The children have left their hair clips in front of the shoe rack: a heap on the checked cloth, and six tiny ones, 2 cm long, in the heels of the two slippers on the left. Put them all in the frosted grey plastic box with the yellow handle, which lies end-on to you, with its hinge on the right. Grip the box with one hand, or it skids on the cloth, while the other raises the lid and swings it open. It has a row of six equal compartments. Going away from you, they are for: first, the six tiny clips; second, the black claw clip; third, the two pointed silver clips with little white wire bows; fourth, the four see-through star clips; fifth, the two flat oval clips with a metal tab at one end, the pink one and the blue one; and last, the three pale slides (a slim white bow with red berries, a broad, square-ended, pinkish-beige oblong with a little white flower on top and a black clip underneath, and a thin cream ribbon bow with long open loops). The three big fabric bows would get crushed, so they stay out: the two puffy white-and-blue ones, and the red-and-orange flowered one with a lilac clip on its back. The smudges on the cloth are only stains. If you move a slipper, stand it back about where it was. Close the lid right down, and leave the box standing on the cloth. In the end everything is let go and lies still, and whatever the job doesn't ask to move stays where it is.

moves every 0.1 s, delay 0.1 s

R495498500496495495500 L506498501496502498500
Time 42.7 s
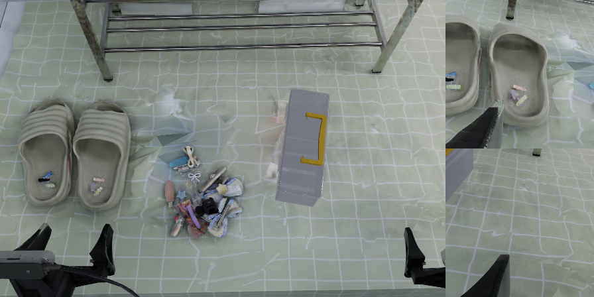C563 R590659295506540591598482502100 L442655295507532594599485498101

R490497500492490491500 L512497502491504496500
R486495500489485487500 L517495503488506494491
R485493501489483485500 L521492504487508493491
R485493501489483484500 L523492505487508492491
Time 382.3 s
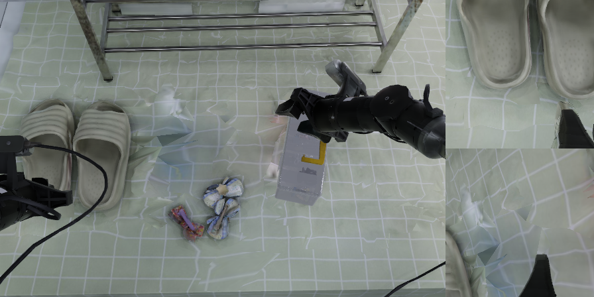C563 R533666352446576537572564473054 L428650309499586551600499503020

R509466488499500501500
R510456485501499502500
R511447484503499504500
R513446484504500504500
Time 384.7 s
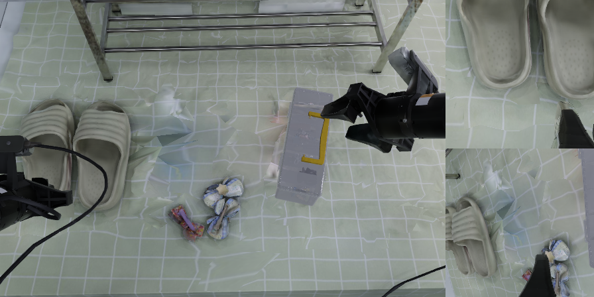C563 R545635331446576536572564473054 L428650309499586551600499503020

hold
hold
hold
hold
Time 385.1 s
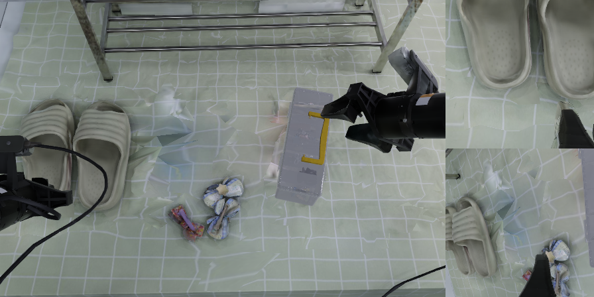C563 R545635331446576536572564473054 L428650309499586551600499503020

hold
hold
hold
hold
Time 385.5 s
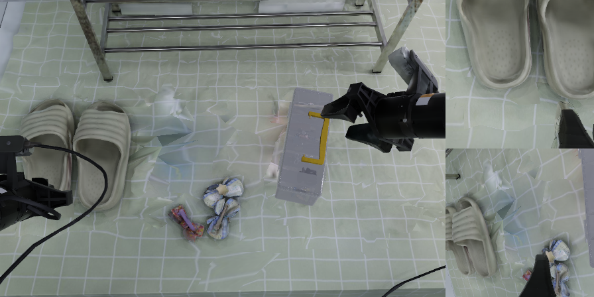C563 R545635331446576536572564473054 L428650309499586551600499503020

hold
hold
hold
hold
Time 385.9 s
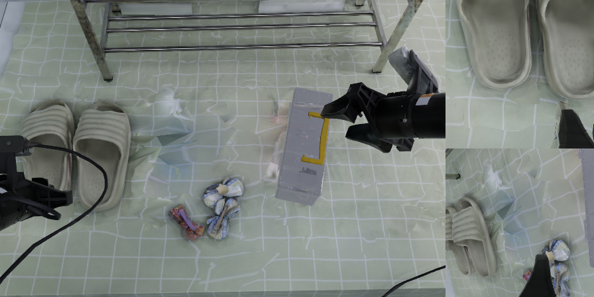C563 R545635331446576536572564473054 L428650309499586551600499503020

done
